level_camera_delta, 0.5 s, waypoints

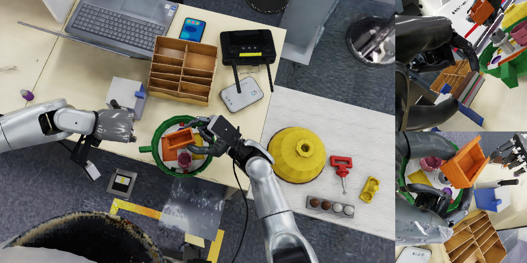R -23 809 225, -93 24 -27, -27 3 96, 39, tips 68 125 83, 20 164 114, 8 114 53, -11 115 52, -33 111 53. L -213 866 250, 11 95 30, -93 -1 38, 45, tips 50 -105 101, 14 -153 118, -6 -101 57, -21 -103 55, -45 -99 55. Camera 1002, 0 96 29, 100 0 0

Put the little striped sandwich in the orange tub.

R498518504502530516461t500500500 L560410490501480501497t500500500i500500500
